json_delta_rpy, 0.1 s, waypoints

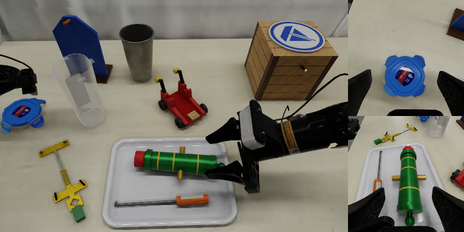R 255 -73 70, 6 82 -56, 100 -10 -3, 72. L 402 382 85, 44 14 -89, 27 -96 -2, 99. Camera 20 10 484, 63 -1 -78, 1 -100 2

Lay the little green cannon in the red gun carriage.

{"right": {"position": {"x": 3.4, "y": 19.7, "z": -32.7}, "rotation": {"roll": -0.5, "pitch": -1.2, "yaw": 0.1}}, "left": {"position": {"x": -0.6, "y": 0.4, "z": 0.8}, "rotation": {"roll": 0.3, "pitch": -0.2, "yaw": -0.3}}}
